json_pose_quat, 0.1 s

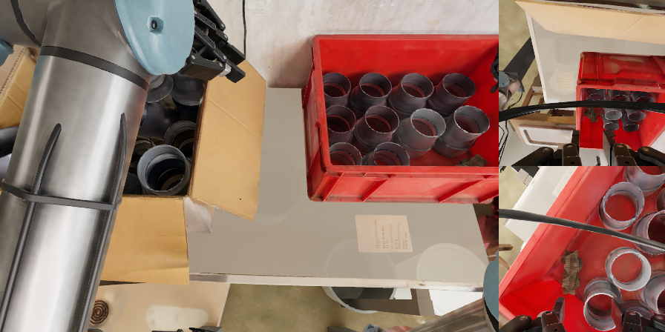R 594 -439 345, -11 -12 -99, 79 59 -16, 55. L 484 148 546, -2 -67 -75, 100 4 -6, 29. Camera 169 111 890, 40 3 -91, 3 -100 -2
{"right": {"position": [0.594, -0.439, 0.345], "rotation": [0.025, -0.443, -0.893, 0.078], "gripper": 0.055}, "left": {"position": [0.484, 0.148, 0.546], "rotation": [0.236, 0.639, 0.681, -0.267], "gripper": 0.029}}

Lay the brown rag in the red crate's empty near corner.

{"right": {"position": [0.597, -0.436, 0.349], "rotation": [0.025, -0.438, -0.895, 0.078], "gripper": 0.056}, "left": {"position": [0.484, 0.149, 0.546], "rotation": [0.236, 0.640, 0.681, -0.267], "gripper": 0.030}}
